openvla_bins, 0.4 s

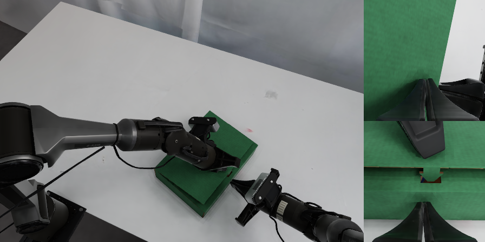R 141 167 689, -64 -21 74, 65 -66 38, 0. L 103 112 668, 61 38 69, 74 4 -67, 0. Camera 732, 0 -49 -87

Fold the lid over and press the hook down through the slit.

128 128 128 128 128 128 0 128 132 137 128 128 128 0
